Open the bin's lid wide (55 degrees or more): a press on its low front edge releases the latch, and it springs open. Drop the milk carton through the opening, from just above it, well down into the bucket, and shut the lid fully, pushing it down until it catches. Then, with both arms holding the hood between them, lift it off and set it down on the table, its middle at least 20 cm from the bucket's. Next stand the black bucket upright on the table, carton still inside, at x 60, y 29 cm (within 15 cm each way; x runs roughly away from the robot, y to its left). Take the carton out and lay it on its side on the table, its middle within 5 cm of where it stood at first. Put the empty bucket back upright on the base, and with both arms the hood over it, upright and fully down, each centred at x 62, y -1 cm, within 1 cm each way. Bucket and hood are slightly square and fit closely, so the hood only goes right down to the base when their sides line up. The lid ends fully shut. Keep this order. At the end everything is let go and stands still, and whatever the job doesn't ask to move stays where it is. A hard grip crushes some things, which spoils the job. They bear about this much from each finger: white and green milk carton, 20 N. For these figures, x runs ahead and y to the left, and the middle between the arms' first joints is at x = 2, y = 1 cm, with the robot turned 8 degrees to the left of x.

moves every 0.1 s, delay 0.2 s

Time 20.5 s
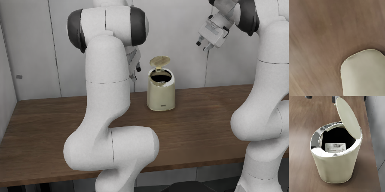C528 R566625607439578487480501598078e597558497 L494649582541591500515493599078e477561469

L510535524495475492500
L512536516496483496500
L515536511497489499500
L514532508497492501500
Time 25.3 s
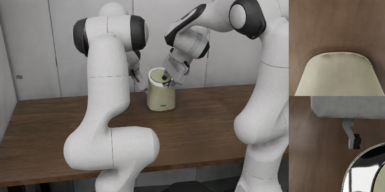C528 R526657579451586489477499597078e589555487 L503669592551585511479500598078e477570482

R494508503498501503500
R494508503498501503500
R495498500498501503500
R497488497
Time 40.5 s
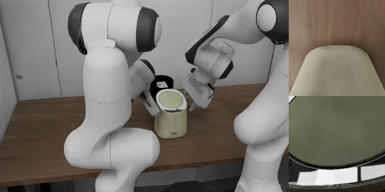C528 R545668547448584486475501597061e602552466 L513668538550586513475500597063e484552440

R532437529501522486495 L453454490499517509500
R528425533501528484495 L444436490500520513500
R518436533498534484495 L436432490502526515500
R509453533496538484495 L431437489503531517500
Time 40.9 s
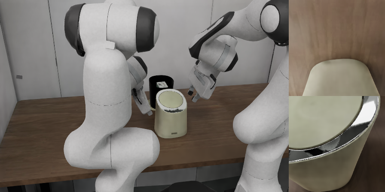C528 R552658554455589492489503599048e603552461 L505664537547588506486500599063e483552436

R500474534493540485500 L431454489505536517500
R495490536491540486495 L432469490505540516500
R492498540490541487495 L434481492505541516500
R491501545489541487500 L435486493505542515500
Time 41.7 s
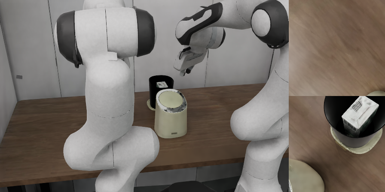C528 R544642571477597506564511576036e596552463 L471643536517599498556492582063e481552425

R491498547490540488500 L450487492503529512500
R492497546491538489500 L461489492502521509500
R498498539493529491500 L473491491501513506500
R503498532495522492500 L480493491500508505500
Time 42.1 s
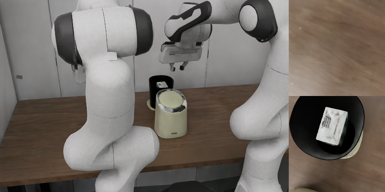C528 R537641581487599502590511543036e592553476 L458640536505600500581496558063e480552425

R509499524498513494500 L483494491500504504500
R513498517499508494500 L484495491499503503500
R515497513500504495500 L484495491499502503500
R516497510501503495500 L484495491499502503500
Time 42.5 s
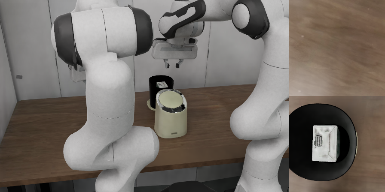C528 R533641587490600498597510523036e590555486 L456639536503600500585497552063e480552424

R516497510501503495500 L486496491
R516498510501503495500 L491497492
R514498509501502496500 L496498494
R509499506 L500500496
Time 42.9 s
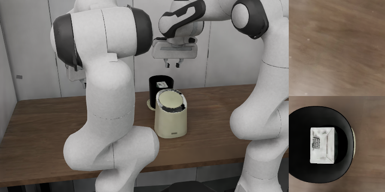C528 R534641588492600498597508521036e590555487 L452638535500600501586499551063e479552423

R503500503 L502501498
L502502499
R498501500 L502502499
R498501500 L502502500
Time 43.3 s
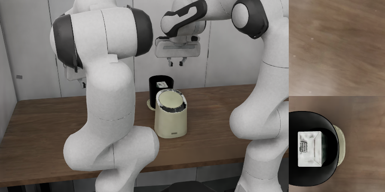C528 R537640590495600499598505520036e590555487 L451637534500600500586500551063e480552422

hold
hold
hold
hold
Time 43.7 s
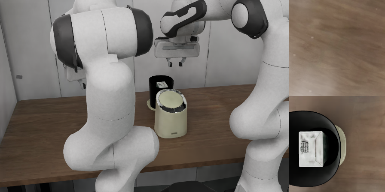C528 R537641590495600499598505520036e590555487 L452638534500600499586500551063e480552422

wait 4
R499507507
R498515514
R497526523500501500500
R495536531
R495535530
R495536525
R496532518
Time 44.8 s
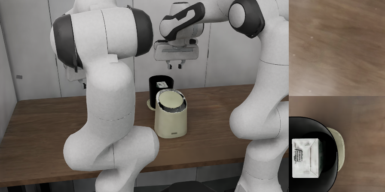C528 R537645593496600498598504520036e590557492 L452638534500600499586500550063e480552422

R496521511
R497517507
R498514504
R498514503
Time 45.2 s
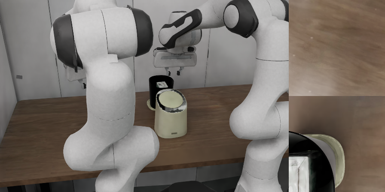C528 R536656599496600497598505520036e588561501 L452638534500600500586500550063e480552422

R498514502
R499511501
R499511500
R499510500
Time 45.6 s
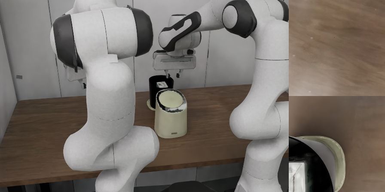C528 R536660600495600497598505520036e588562503 L452638534500600500586500550063e480552422

R499511499
R500512499
R500511498
R500509498
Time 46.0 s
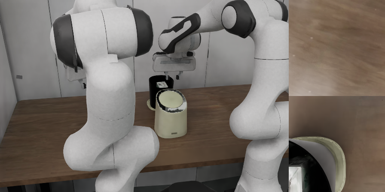C528 R536662601495600497598505520036e588563505 L452638534500600500586500550063e480552422

R500506498
R500503498503501500495
R501502498503501500495
R501502497502501500495
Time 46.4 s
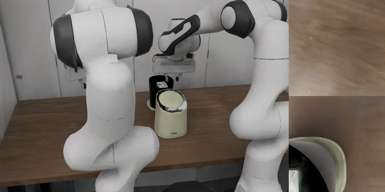C528 R535664601495600497598505520036e588563506 L452638534500600500586500550063e480552422

R501502497502501500496
R501502497502501500495
R501501497
R501499497
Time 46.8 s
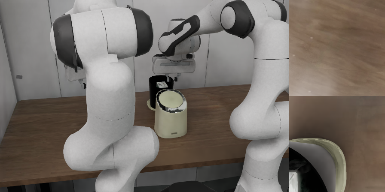C528 R535665601495600497598505519023e587563506 L452638534500600500586500551063e480552422

R502497497
R502496498
R502495498
R501497498500500500495
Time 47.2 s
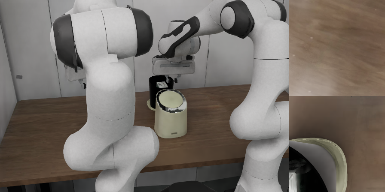C528 R535666600495600499598505519025e587563506 L452638534500600500586500551063e480552422

R501499499500500500495
R500500499499500500495
R500501500499500500495
R500501500499500500495
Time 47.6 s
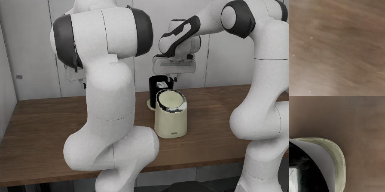C528 R536665600495600499598505519017e587563504 L452638534500600500586500551063e480552422

R500501500499500500495
R499501501499500500495
R499501501499500500496
hold
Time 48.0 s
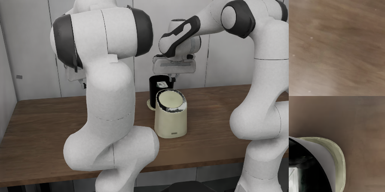C528 R536665600495600499598505519002e587562504 L452638534500600500586500551063e480552422

hold
R499501501499500500508
R499501501
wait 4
R499501502
R499501502
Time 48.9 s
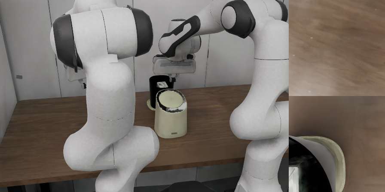C528 R536665600496600499598505519002e587562504 L452638534500600500586500551063e480552422

R499501502
R499501502
R499501501
hold
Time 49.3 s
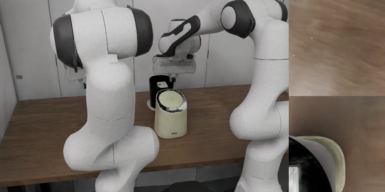C528 R536665600496600498598505518002e587563504 L452638534500600500586500551063e480552422

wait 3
R500491500500500501504
R500481500
R491471498
R483463495
R462467488
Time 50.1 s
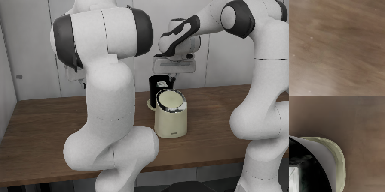C528 R536664600496600498598505518002e587563505 L452638534500600500586500551063e480552422

R445475482
R432483477
R427490476
R427494479
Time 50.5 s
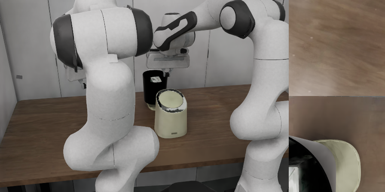C528 R528658600495600498598505519002e586563504 L452638534500600500586500551063e480552422

R429497484
R437502490
R444507493
R462514498
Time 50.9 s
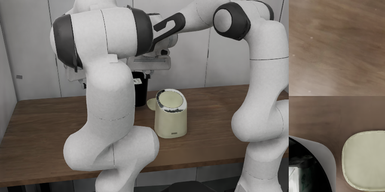C528 R506656591494600497598507518002e580564505 L452638534500600500586500551063e480552422

R478520501
R491518504
R498514506503500499500
R499507507504500500500
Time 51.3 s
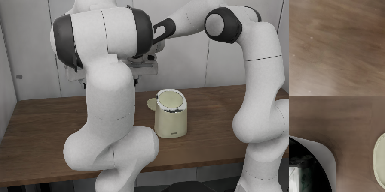C528 R491663588494600496598506518002e573570509 L452638534500600500586500551063e480552422

R499504506504500500500
R500505505504499500500
R500506505504499499500
R500506505504499499500
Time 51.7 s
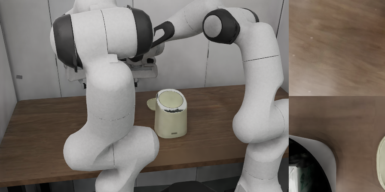C528 R491665588495600495598506518002e572571511 L452638534500600500586500551063e480552422

R500506504504499499500
R500506504504500500529
R500506504503500500529
R500506502503500500521
R501501500
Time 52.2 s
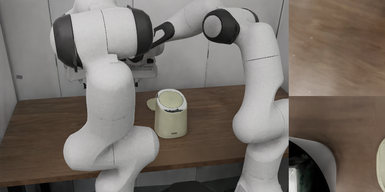C528 R491666589495600497598506518019e572572511 L452638534500600500586500551063e480552422

R500495498
R501491497
R502491497
R503492498
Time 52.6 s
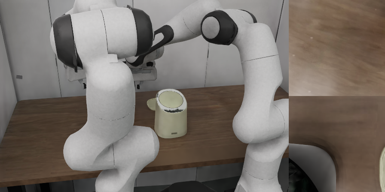C528 R490669590495600498598506519028e571573513 L452638534500600500586500551063e480552422

R504482498
R504472497
R516456496499500499510
R528442495498500498510
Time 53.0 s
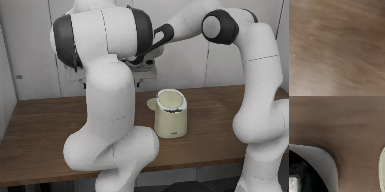C528 R490666590494600500598506519028e572571511 L452638534500600500586500551063e480552422

R551447494498500498506 L504500508500502500500
R571458492497500499500 L509501516500504500500
R586472489496499499500 L519502533500508500500
R593482486496499499500 L527503548500511500500
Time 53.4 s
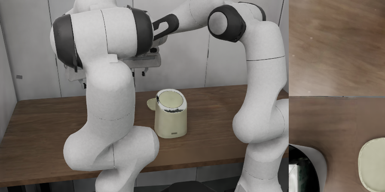C528 R495653591497600503598502518038e575567506 L452638534500600500586500550063e480552422

R590485484496498499500 L534504562499514500500
R584485483496498500500 L537506570499515499500
R564487483496498501500 L538506573498516499500
R547490484496498502500 L537507574498517498500
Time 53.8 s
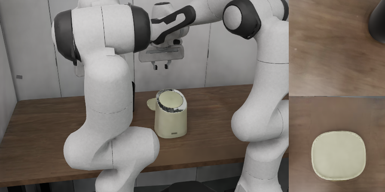C528 R524644590501600503598498517038e586558493 L460638545498600501591501542063e479552431

R524495487496498503500 L534505570498516498500
R508499489496498503500 L532504566498515497500
R499502492496498503500 L525501552498512497500
R496503494496498503500 L518499538498510497500
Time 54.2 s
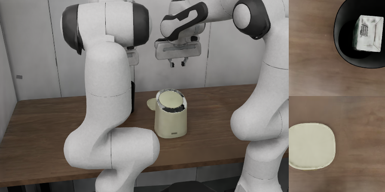C528 R540640588503600503598497517038e590554484 L471641565498600501596502529063e479554449

R496502495496498503500 L510496522498507497500
R495502496496498503500 L505494510498505497500
R496501497497498503500 L502492503498503497500
R497501498498499502500 L501492499498503497500
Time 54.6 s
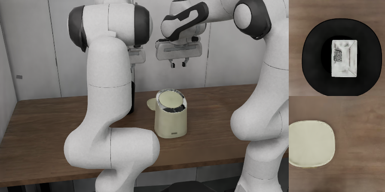C528 R540640587502600502598497517038e591554483 L477643577498600501598502521063e479557460

R499500500 L501493499498503497500
L500494499499502498500
L499496499
L499498499
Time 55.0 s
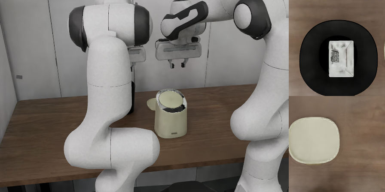C528 R539641586500600500598500519038e591554483 L478642577499600500598501520063e479558461

hold
hold
hold
hold
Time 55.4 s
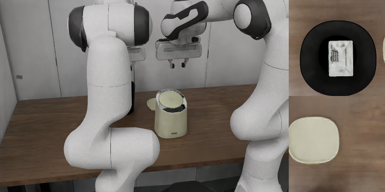C528 R539641586500600500598500519038e591554483 L477641577500600500598500519063e479558461

hold
L500510504
L499520509
L498534515
L498545521500499500500
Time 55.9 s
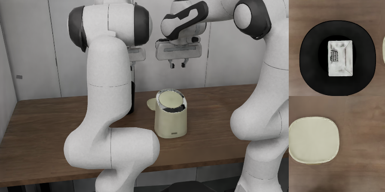C528 R539641586500600500598500519038e591554483 L478641577500600500598500519063e479558462

L498548524
L499547523
L499542521
L499537516502498501500
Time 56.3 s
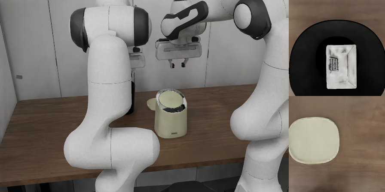C528 R539641586500600500598500519038e591554483 L477650580500600499598500519063e479560467

L500532512
L500523509
L500520507502499501495
L500517506502499501495
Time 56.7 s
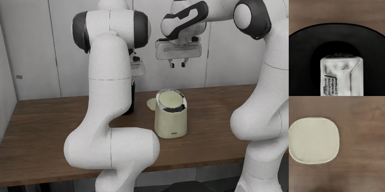C528 R539640586500600500598500519038e591554483 L477663583501600498598500519063e479564474

L500516505
L500516504
L500514503
L500514503
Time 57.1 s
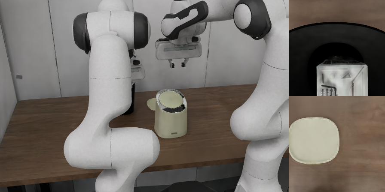C528 R539640586500600500598500519038e591554483 L477667584501600498598500519056e478566476

L500514503
L500514502
L500514502
L500512502
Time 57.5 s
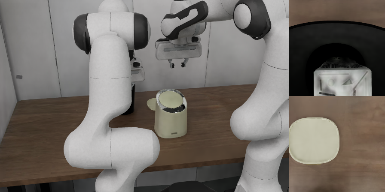C528 R539641586500600500598500519038e591554483 L477669584501600498598500519056e478567477

L500509502
L500507502
L500505501
L500505501502499501495
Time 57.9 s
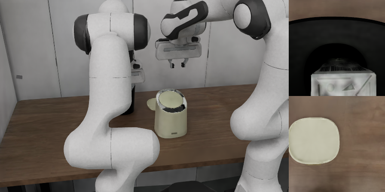C528 R539641586500600500598500519038e591554484 L477671584501600498598500519056e478567478

L500505501502499501495
L500504500501499501495
L500502500500499501495
L500500500500499501495
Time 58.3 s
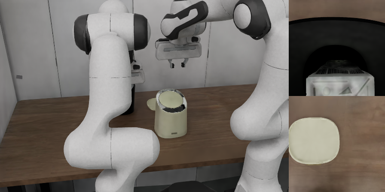C528 R539641586500600500598500519038e591554484 L477672585501600500598499519047e478567478

L500499501500499501495
hold
hold
hold
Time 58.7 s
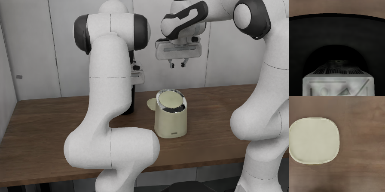C528 R539641586500600500598500519038e591554484 L477673585501600500598499520041e478567478

hold
hold
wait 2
L500487501
L500475501
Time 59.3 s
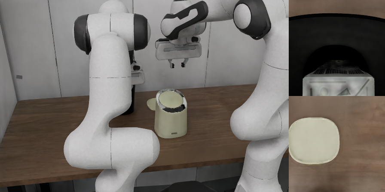C528 R539641586500600500598500519038e591554484 L477673585500600500598500520040e478567478

L500453500
L501434497
L501419495
L501413493
